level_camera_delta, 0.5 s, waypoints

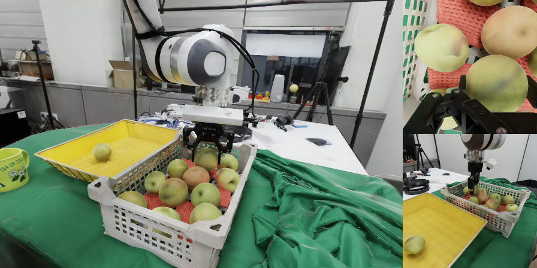R 28 267 513, -2 100 0, -100 -2 8, 70. Camera 357, 2 34 94, 100 -5 0

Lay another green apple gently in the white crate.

R512520506499499498460
